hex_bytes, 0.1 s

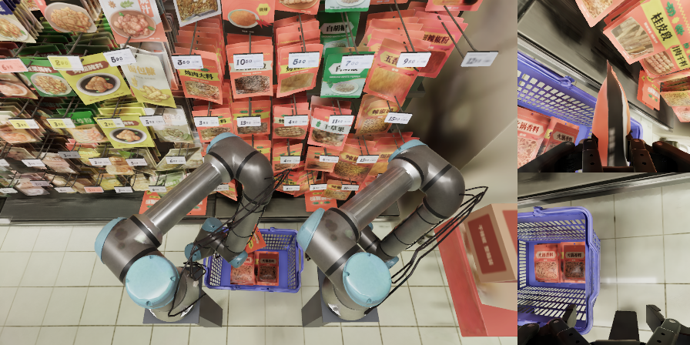R 251 1452 361, -21 98 1, 98 21 -4, 87. L -117 1445 466, 56 71 43, 70 -68 22, 31. Camera 1857, -1 87 50, 100 2 0

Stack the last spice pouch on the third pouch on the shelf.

80080080080080080000D8F27387E977E8E9738FE9
